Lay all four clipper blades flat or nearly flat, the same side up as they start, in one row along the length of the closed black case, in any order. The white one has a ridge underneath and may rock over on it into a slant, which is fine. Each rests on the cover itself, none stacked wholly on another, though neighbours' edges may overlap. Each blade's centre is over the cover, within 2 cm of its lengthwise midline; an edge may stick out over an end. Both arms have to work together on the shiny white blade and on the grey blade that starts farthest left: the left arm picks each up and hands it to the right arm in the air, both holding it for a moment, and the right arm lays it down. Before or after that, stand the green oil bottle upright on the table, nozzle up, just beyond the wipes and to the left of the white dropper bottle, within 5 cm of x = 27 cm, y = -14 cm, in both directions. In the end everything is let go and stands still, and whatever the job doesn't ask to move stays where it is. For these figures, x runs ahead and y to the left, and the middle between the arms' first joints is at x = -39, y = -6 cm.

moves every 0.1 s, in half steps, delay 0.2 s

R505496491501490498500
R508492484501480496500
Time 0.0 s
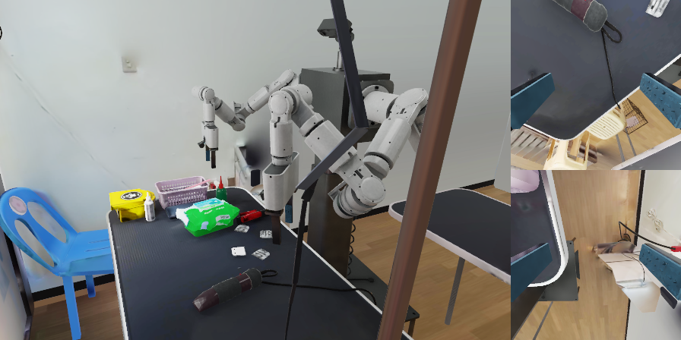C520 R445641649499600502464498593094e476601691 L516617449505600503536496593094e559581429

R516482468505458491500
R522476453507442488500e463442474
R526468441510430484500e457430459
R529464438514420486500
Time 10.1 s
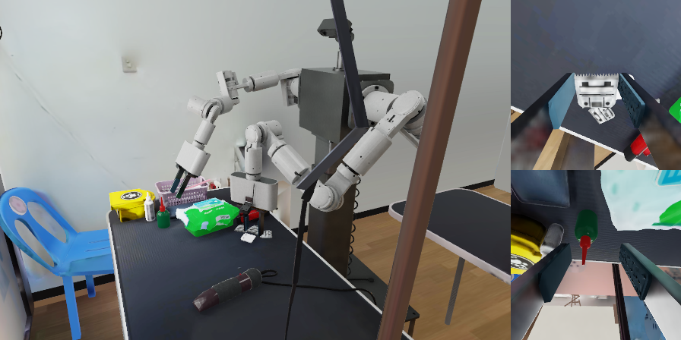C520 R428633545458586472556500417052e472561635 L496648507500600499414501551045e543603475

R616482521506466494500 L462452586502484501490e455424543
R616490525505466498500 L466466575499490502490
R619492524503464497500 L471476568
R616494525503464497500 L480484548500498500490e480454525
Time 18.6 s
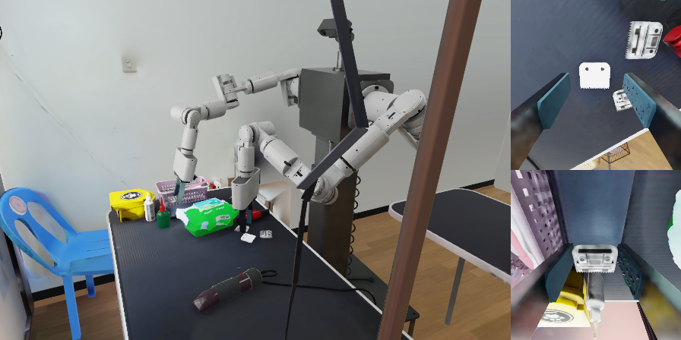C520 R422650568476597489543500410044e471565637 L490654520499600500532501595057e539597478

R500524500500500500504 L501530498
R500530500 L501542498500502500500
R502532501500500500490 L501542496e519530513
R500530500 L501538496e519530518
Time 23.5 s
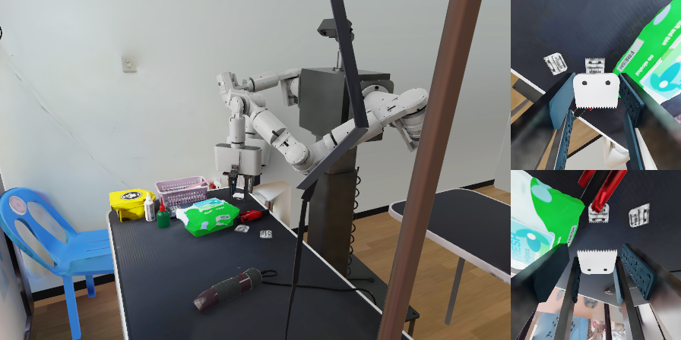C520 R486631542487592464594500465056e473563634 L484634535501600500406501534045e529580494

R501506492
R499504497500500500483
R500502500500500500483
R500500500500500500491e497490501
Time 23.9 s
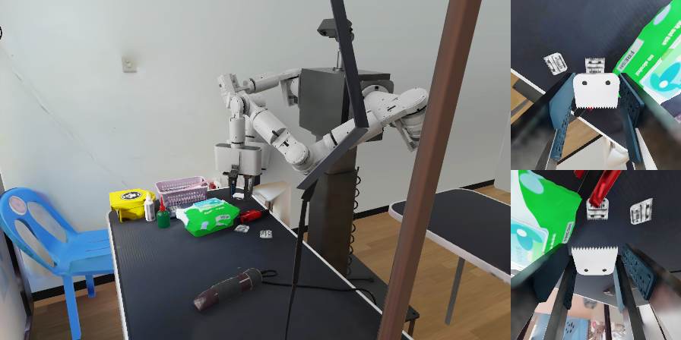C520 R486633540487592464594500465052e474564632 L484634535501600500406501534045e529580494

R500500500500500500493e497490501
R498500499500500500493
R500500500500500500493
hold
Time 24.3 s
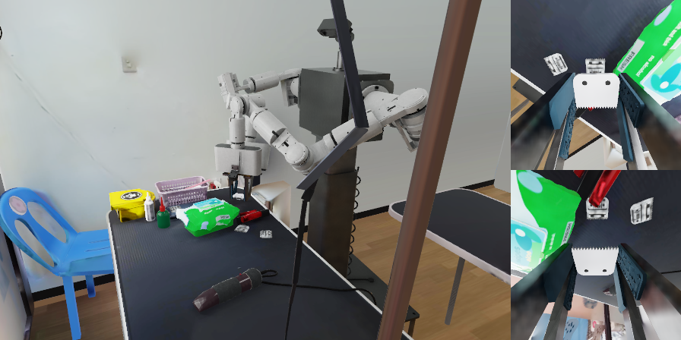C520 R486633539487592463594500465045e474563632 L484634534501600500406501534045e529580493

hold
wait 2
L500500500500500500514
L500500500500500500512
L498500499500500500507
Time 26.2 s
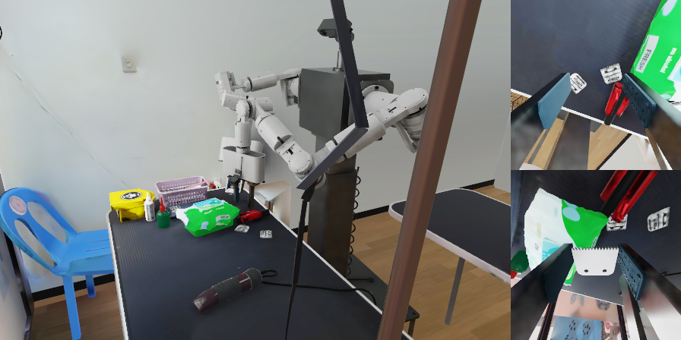C520 R479633550484592466590499456045e469563642 L489635526500600500423500564057e531583482

R389510553506554496504 L547540506498566499500e525550496
R392512552506554496500 L545548506500560500500e531562503
R404524546504544495490 L541552504500548500500
R415536541501534496490 L535552504500538500500
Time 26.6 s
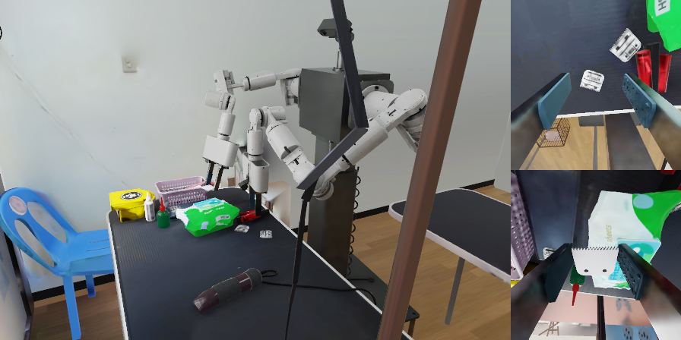C520 R454636564475595480562500422045e466562647 L499643528500600499473500596057e535591479

R438548531501522498504 L525540503500524500500e528548510
R456556522501510498500 L515526501500514500500e530548524
R474544514501504498490 L508514503
R484530509 L502504501
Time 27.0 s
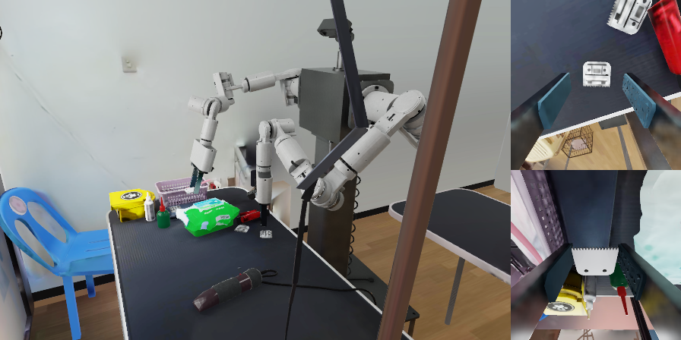C520 R437643572473595487543500410045e466565649 L506653528500600499498501600057e540600479

R492514504500500500504
Le508512514
R500500500500500500490 Le508512514
hold
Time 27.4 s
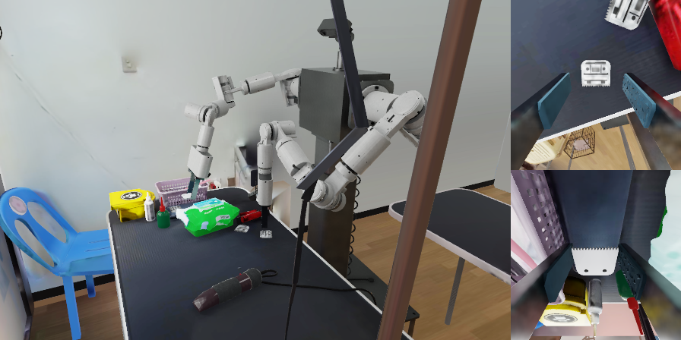C520 R434649573474596488543500410045e466568650 L506654528500600499500501600057e542603480

R500500500500500500504
hold
R500500500500500500490
hold
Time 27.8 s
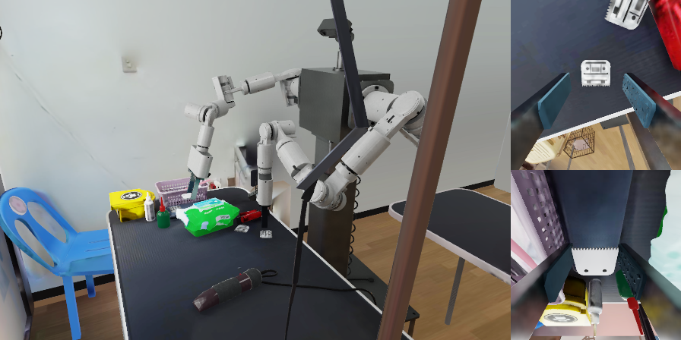C520 R434649573474596488543500410045e466568650 L506654528500600499500501600057e543604482

R500500500500500500504
hold
R501506498500500500490 L500508500
R500512500 L500516500
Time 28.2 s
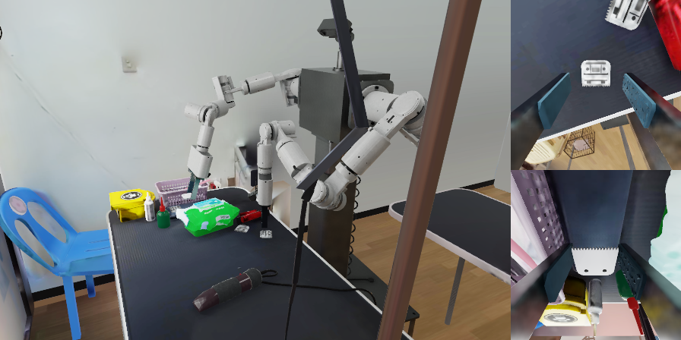C520 R434649573474596488543500410045e466568650 L506654528500600499500501600057e543605482

R500522500500500500504 L501530498
R500530500 L499542497e526534516
R500532500500500500490 L499544497e530538522
R500530500 L502540501
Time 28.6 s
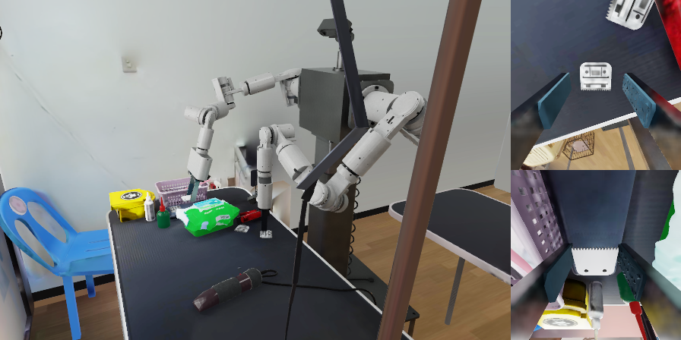C520 R434652573474596488542500409045e467570650 L506658528499600499500501600057e545607482

R502520501500498500504 L500526500
R502510501 L500516500
R500504500500500500490 L500506500e512512515
Le509510516
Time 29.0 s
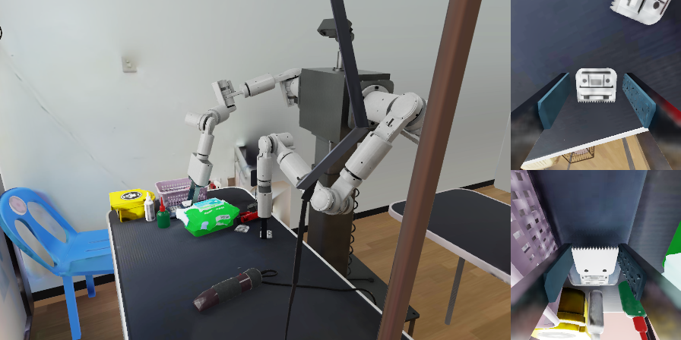C520 R434657573474596487543500410045e467572650 L506665528500600499500501600057e549612484

R501500498500500500504
hold
R500500500500500500490
hold
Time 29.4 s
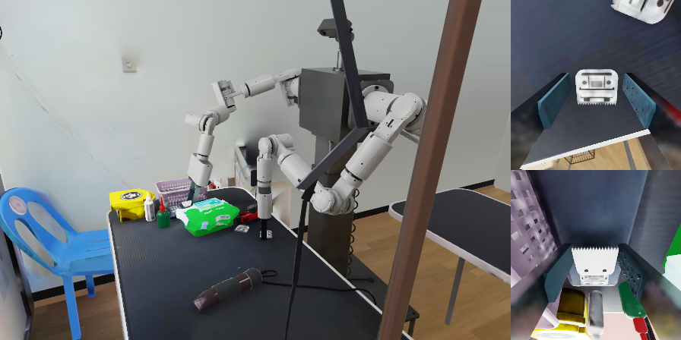C520 R434657573474596487543500410045e467572650 L506666528499600499500501600057e550613485

R500500500500500500504
R500500500500500500514 L500500500500500500479
R500500500500500500511 L500500500500500500479
R500500500500500500505 L500500500500500500488
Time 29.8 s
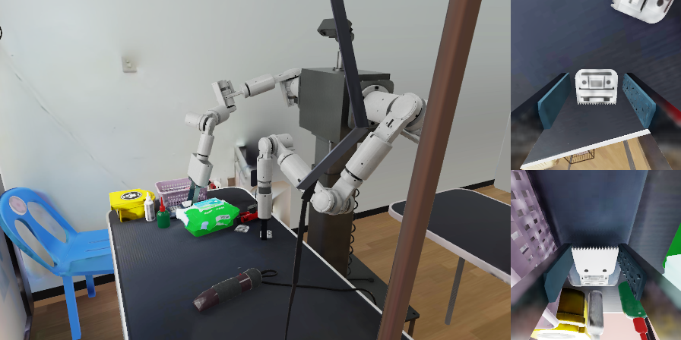C520 R434657573474596487543500410048e467572650 L506666528500600499500501600052e550613485

L500500500500500500491
L500500500500500500491
L500500500500500500491
hold
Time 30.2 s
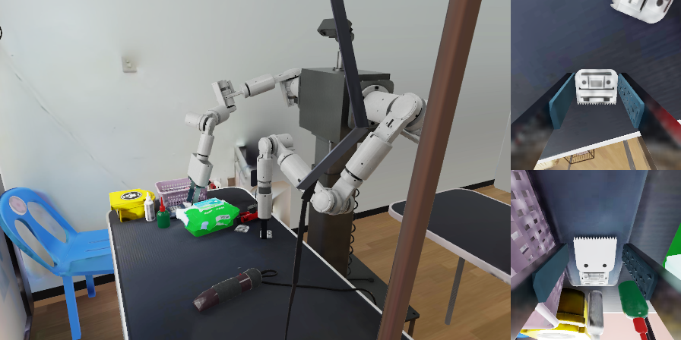C520 R434657573474596487543500410056e467572650 L506666528500600499500501600045e550613486

R502490501 L500490500
R504480501 L500478500
R513456500499496502500 L493460502500484500490
R519434501499494504500 L484446503500470500490
R534422493496484505500 L475440506500448500490
R550420486495474507500 L466438507500430500490
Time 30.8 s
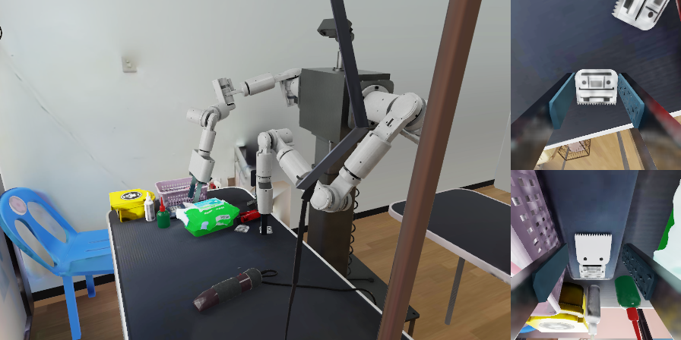C520 R436651573473595487545500411056e466569651 L505660528500600499492501600045e548611488

R572432477495466507500 L461440507502422501490
R589446471495460507500 L459442508502418501490e466452524
R602460465496456505500 L455444511500422500490e455438501
R610470461499454504500 L453444513500426500490
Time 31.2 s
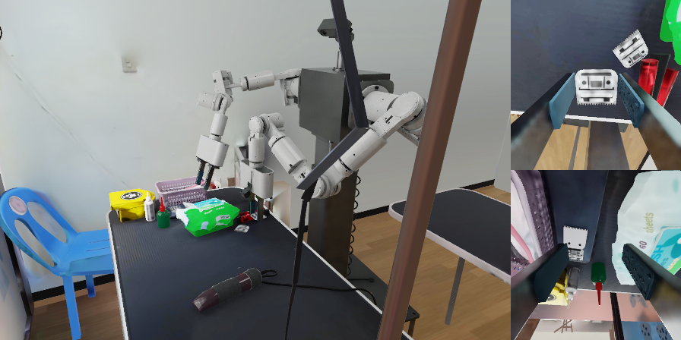C520 R449636569472593477562499422056e464563654 L498647529500600500442500581045e543604496

R612474460499454502500e508502471 L451452516499442502490
R612474460497456501500e510504467 L450460520499458502490
R596480454498462499500 L462472518500474500490e467430486
R581486448498468499500 L474482514500488500490e478446490
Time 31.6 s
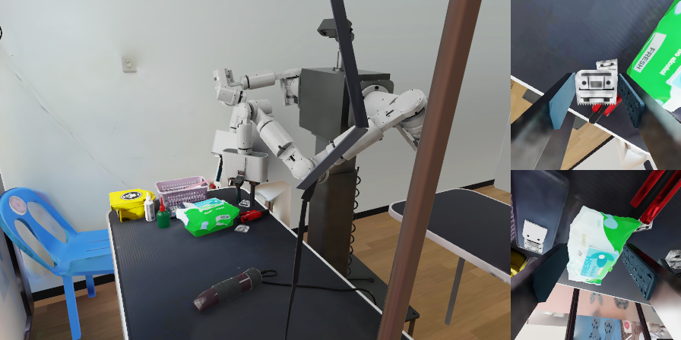C520 R469630562478593469582501443056e465561651 L490638531501600500411500546045e535592496

R553498443497480501500 L487492506
R530506441499490502500 L496498501
R514508456
R507508470
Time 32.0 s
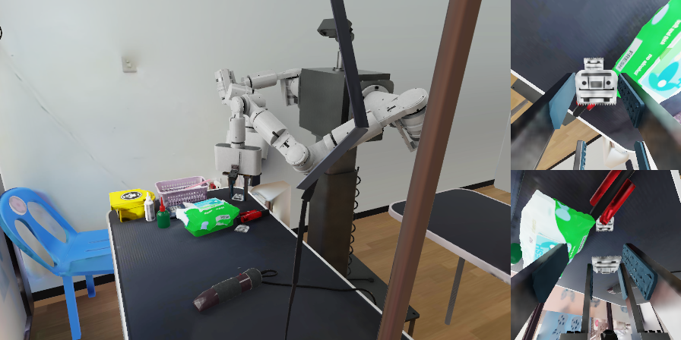C520 R486627550486592463593500464056e469561641 L484634535500600501406500534045e530581494

R500504487 Le496488488
Le496488488
hold
hold
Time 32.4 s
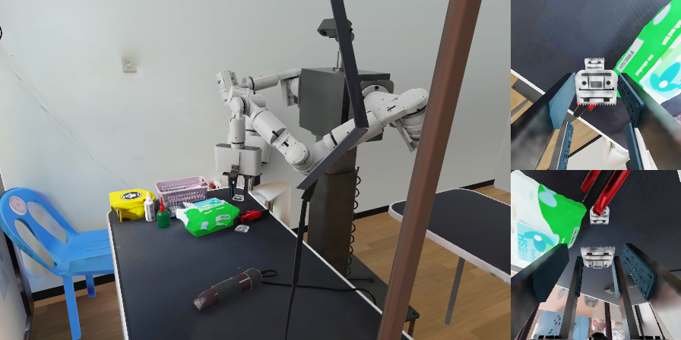C520 R487628545486592463594501465056e471562636 L484634535500600500406500534045e529580493

hold
hold
hold
hold
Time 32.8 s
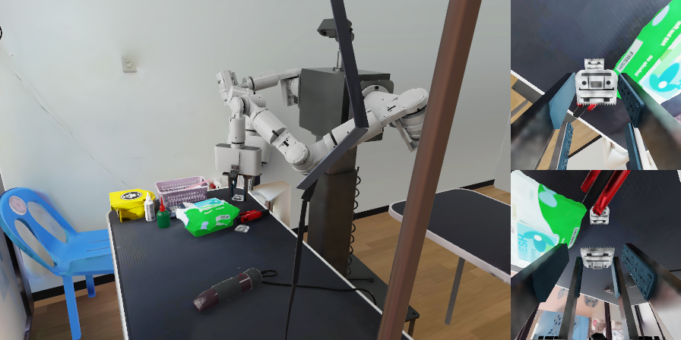C520 R487628545486592463594501465056e471562636 L484634535500600500406500534045e529580493

hold
R499504496
R498506493
R498514487
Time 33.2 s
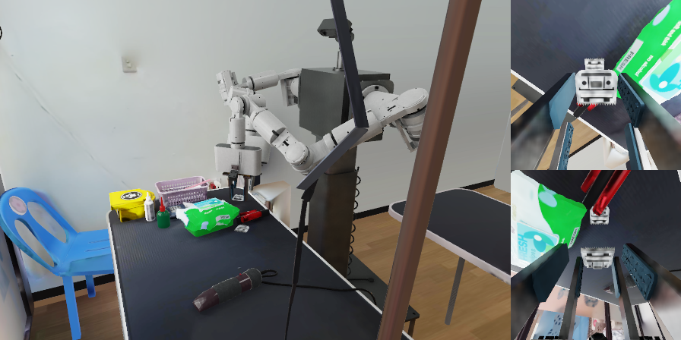C520 R487629545486592463594501465056e471562636 L484634535500600500406500534045e529580493

R496520482
R497522480
R496520482
R498516487
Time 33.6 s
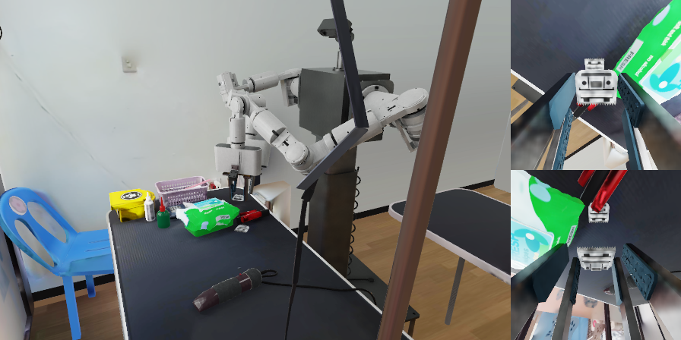C520 R486632542486592463594500465056e473563634 L484634535500600500406500534045e529580493

R499510491
R499504496501498498483
R501502498501498498483
R500502500500500500491
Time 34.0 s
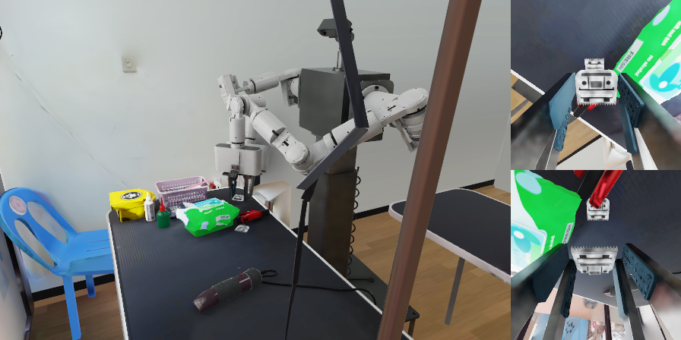C520 R486634539486592464594501466052e474565632 L484634535500600500406500534045e529580493

R500500500500500500494
R500500500500500500494
R500500500500500500494
R500500500500500500504
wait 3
L502500501500500500514
L500500500500500500512
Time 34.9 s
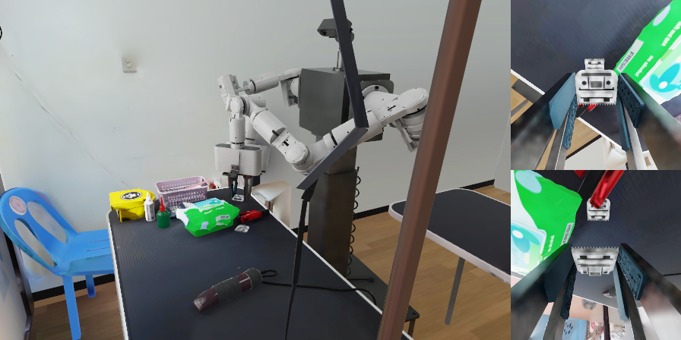C520 R486635539487592464594501466045e474565632 L484634535500600500406500534045e529580493

L500500500500500500507
hold
hold
hold
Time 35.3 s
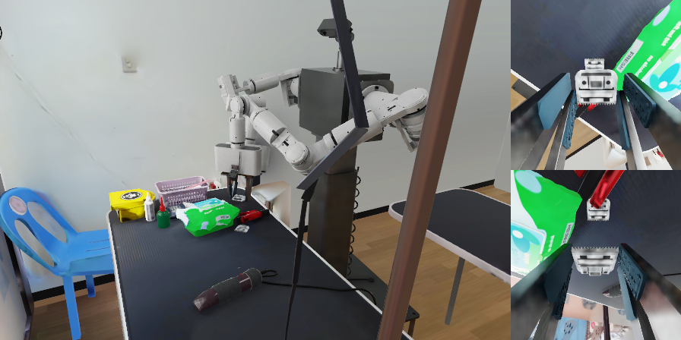C520 R486635539487592464594501466045e474565632 L484634535500600500406500534057e529580493

L499498491
L499496480
R498500510 L498504471
R496498522 L498514465
R481498542500508500500 L502540477
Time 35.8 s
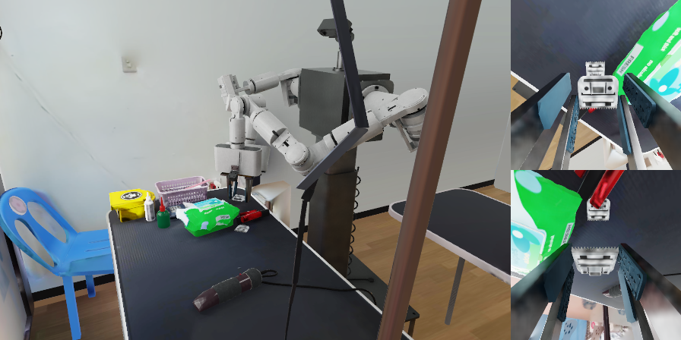C520 R486635539487592463594500467045e474565633 L484634532500600500406500534057e529581491

R471498557503514499500 L505564493500498500500
R449500569505528498500 L507574505500498500495
R435502574505540498500 L505576510500498500495
R419506577508550496500 L504556508
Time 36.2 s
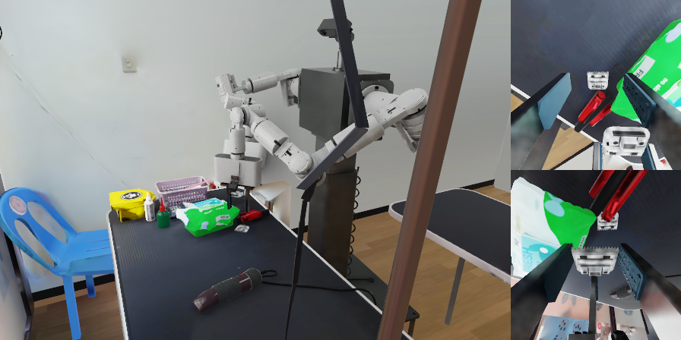C520 R482635549485593466591499459045e470565640 L484643529500600500406500534056e532586487

R411506576508558495500 L503536503
R410508572509558493500 L502516501
R413512568507556492500 L502504501
R426528558505544493500
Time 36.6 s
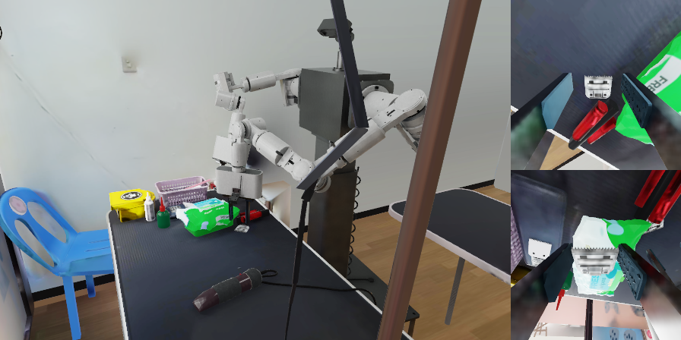C520 R465636565478595478569500427045e466564648 L485653530500600500406500533053e534591488

R435540549504532495500 Le502506511
R452550533503518499500 Le504508512
R465556521500506500500
R479542511
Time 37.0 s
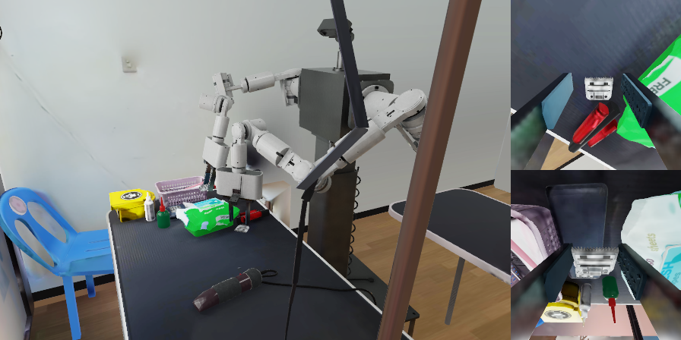C520 R450642576476596488544500410045e465566653 L485654530500600500406500533053e534592488

R486526508
R495512502
R500504500
hold
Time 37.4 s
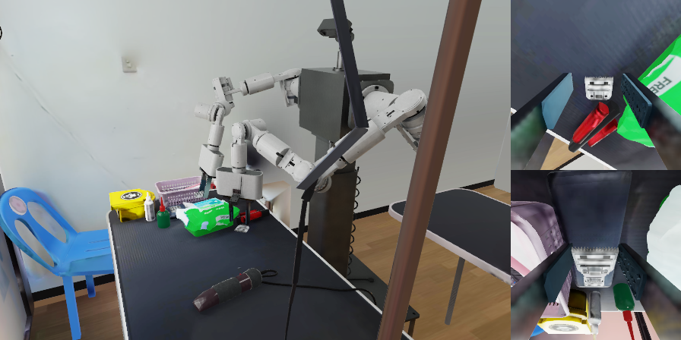C520 R446650578476597489543500410045e465570655 L485654530500600500406500533053e535592489

hold
R498506499 L500506500
R500512500 L499512502
R500522500 L499524502
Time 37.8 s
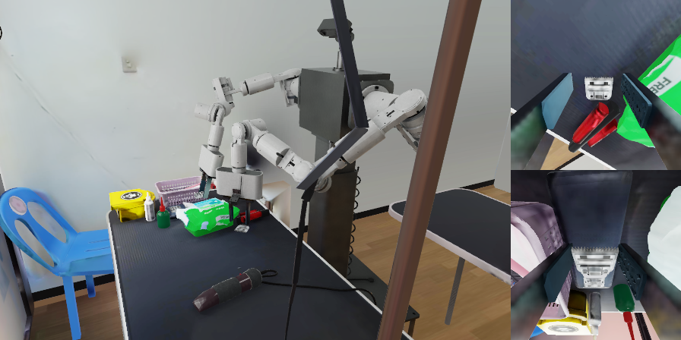C520 R445650579476597489543500410045e465570655 L485654530500600500406500533053e535593489

R500532500 L497534503
R500532500 L499538504
R500528500 L501540504
R502520501 L501530509
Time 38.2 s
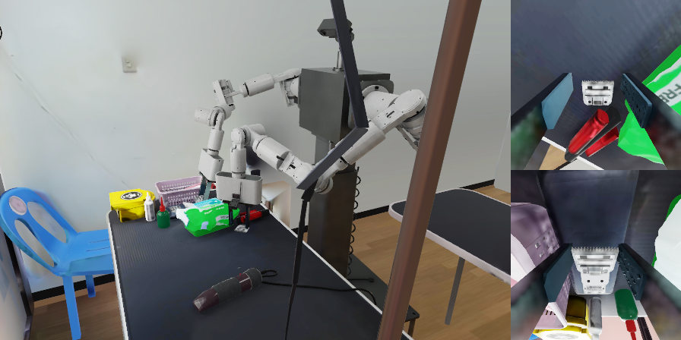C520 R445655578476596489543500410045e466573655 L484659530500600500405500533053e536595490

R502512501 L504520512e508514520
R500504500 L504510512e508512520
L504506512
L502504507
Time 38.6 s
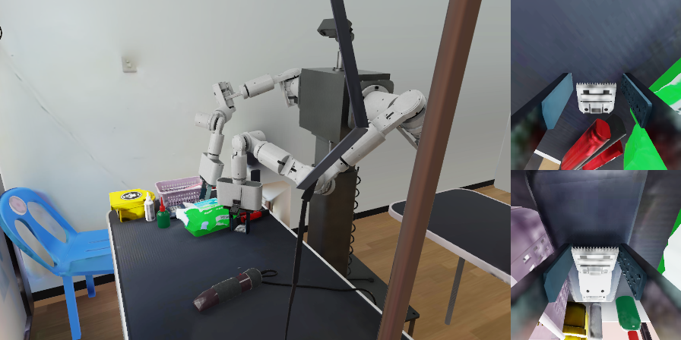C520 R445658578476597489543500410045e466575655 L484665532500600500406500533053e537597492

L501504503
hold
hold
hold
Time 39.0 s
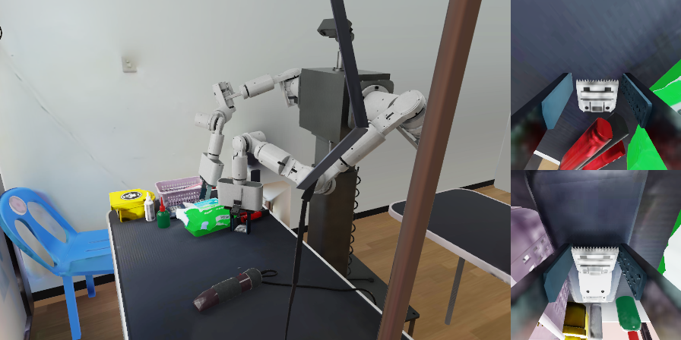C520 R445658578476597489543500410045e466575655 L485666533500600500406500533053e538598493

hold
R500500500500500500514 L500500500500502500482
R500500500500500500512 L500500500500502500482
R500500500500500500506 L502500501500500500490
L500500500500500500490
L500500500500500500490
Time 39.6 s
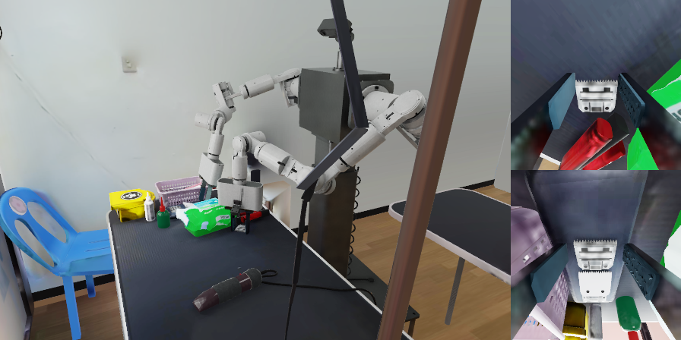C520 R445658578476597489543500410058e466575655 L485666533500600500406500534045e538598493

hold
R502490501 L499496496
R504482501 L499494491
R508460501499498502500 L497480484
R515442501499496504500 L495468479
R527428495495486507500 L496448482
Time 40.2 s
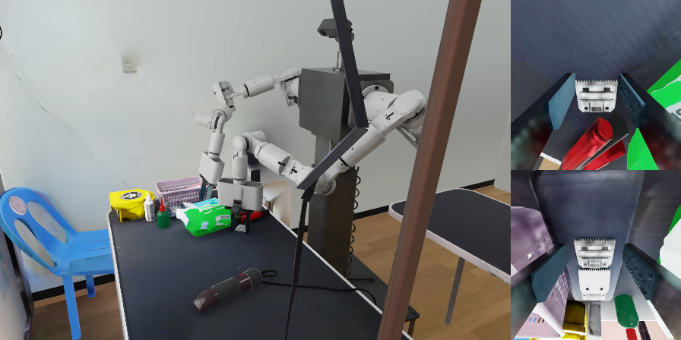C520 R446656579476596489544500410057e466573656 L485665532500600500406500534045e538598492

R538420488494478511500 L498432487
R556426476494470511500 L497418501
R571436464494460511500 L498410512
R582452451495454507500 L498416523
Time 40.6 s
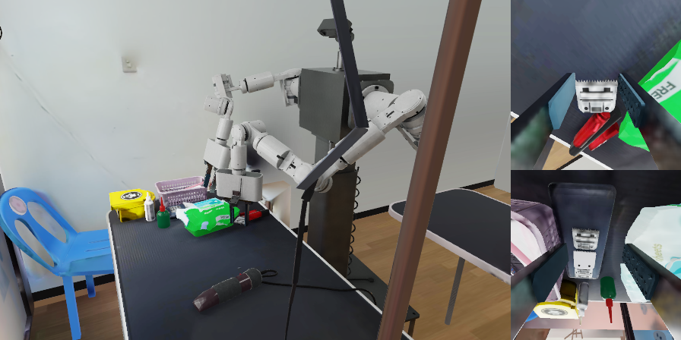C520 R453641577472594482554500416057e464566657 L485653529500600500406500534045e535593490

R588464445497452503500 L497426525
R594470441497452501500 L497450520e481454506
R592472440497452501500e514502456 L497470514e484462496
R576480436497460501500e518508451 L499488504
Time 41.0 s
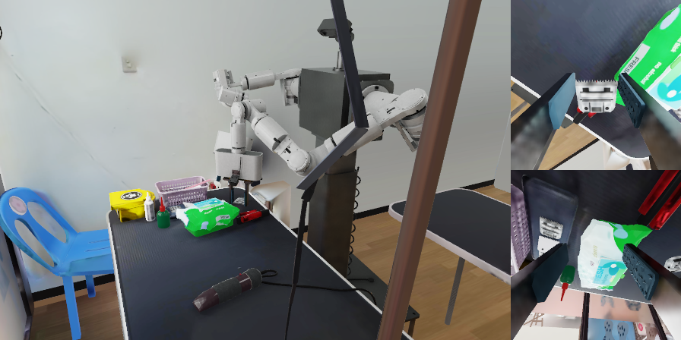C520 R470632567477593471579501439057e465562653 L484637533500600500406500533045e531585494

R564488434498468499500 L497496501
R540500438498480499500
R521506442498492499500
R509508458 Le496488492
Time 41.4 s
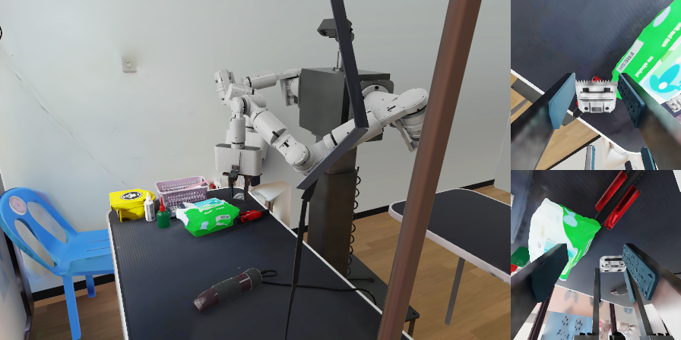C520 R485628553485592464593501463057e468562643 L484634534500600500406500533045e529581493

R506506472 Le495488490
R502504488
R501500496
hold
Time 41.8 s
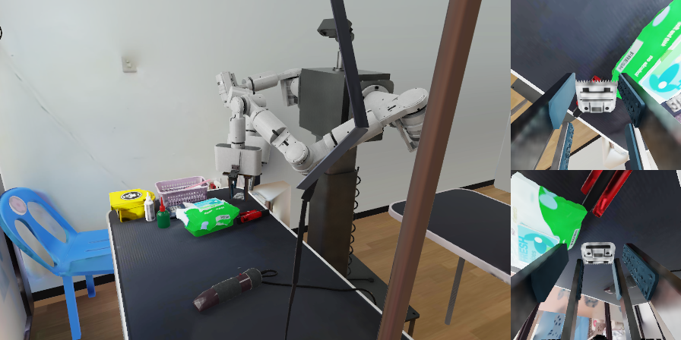C520 R487629545486592463594500465057e471563637 L484634535500600500406500533045e529580492

hold
hold
hold
hold
